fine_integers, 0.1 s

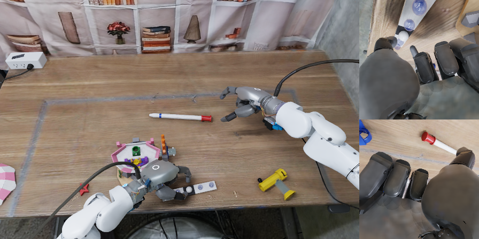R 573 -207 134, 8 49 -87, -99 16 0, 80, tips -58 -119 234, -59 -216 234, -14 -138 140, 5 -143 133, 21 -150 124. L 345 -52 40, -11 -49 -87, 97 -24 1, 31, tips -66 148 221, -65 187 221, -32 150 130, -10 154 129, 2 168 110. Camera 34 -9 875, 57 -4 -82, -7 -100 0
57342,-20694,13356,-17568,20566,4720,8000,-5810,-11919,23401,-5891,-21563,23409,-1410,-13793,13969,500,-14316,13296,2051,-14978,12358,34546,-5208,3969,21738,16913,-5763,3107,-6633,14759,22084,-6520,18719,22054,-3217,14963,13013,-956,15377,12854,249,16777,11043

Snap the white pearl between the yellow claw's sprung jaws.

57334,-20685,13352,-17567,20567,4723,8192,-5798,-11974,23410,-5863,-21491,23423,-1410,-13792,13971,503,-14311,13302,2051,-14978,12358,34428,-5601,3064,21747,16933,-5765,3323,-6625,14774,22079,-6511,18698,22049,-3221,14970,12999,-956,15377,12854,249,16777,11043
